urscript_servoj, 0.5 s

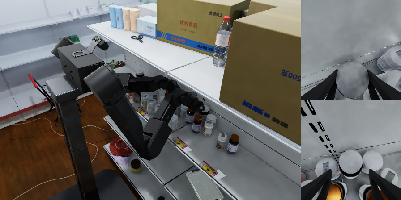R joints -22 17 18 -101 -8 -31 67, 524 -258 135, 78 -16 -61, -21 -98 -1, 65. L joints 41 -1 -56 79 27 34 -51, 557 -76 111, 74 -30 -60, -36 -93 1, 49. Camera -298 -921 870, 49 67 -56, 81 -59 0
servoj([-0.3754, 0.2997, 0.3107, -1.7619, -0.1469, -0.5350, 1.1688]) # right
rq_move(90) # right
servoj([0.7115, -0.0176, -0.9810, 1.3804, 0.4688, 0.5974, -0.8901]) # left
rq_move(131) # left

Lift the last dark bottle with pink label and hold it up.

servoj([-0.4098, 0.2738, 0.3136, -1.6989, -0.1082, -0.5644, 1.1614]) # right
rq_move(88) # right
servoj([0.7975, -0.0359, -0.9818, 1.4985, 0.4350, 0.6640, -1.0849]) # left
rq_move(241) # left
